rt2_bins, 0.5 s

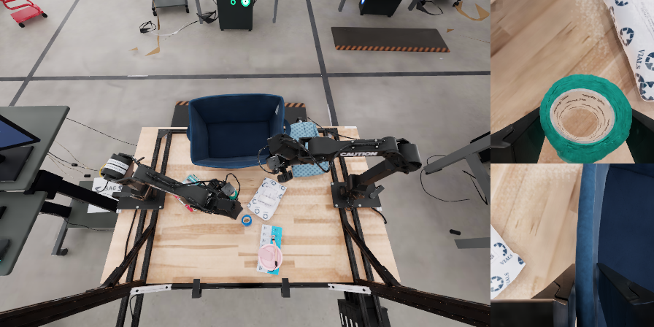R 97 -86 197, 30 52 -80, 84 27 48, 12. L -20 72 90, 41 -43 -80, -74 -67 -2, 50. Camera -254 9 928, 42 0 -91, -1 -100 -1

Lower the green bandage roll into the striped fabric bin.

0 124 127 126 128 123 128 255 126 128 131 128 128 128 229
